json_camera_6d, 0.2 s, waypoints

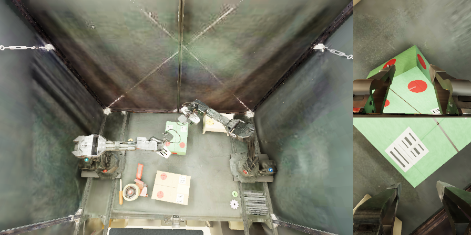R 78 37 1134, -20 58 79, -69 -65 31, 51. L -97 224 1035, 12 29 95, -77 -58 28, 55. Camera 1137, 1 -44 -90
{"right": {"position": [0.078, 0.037, 1.134], "rotation": [-0.695, 0.485, -0.531, -0.691, -0.655, 0.306], "gripper": 0.051}, "left": {"position": [-0.097, 0.224, 1.035], "rotation": [-0.630, 0.761, -0.153, -0.767, -0.579, 0.278], "gripper": 0.055}}

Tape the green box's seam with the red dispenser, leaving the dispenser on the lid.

{"right": {"position": [0.081, 0.034, 1.125], "rotation": [-0.755, 0.376, -0.538, -0.593, -0.742, 0.313], "gripper": 0.045}, "left": {"position": [-0.109, 0.238, 1.008], "rotation": [-0.603, 0.780, -0.167, -0.789, -0.551, 0.272], "gripper": 0.055}}
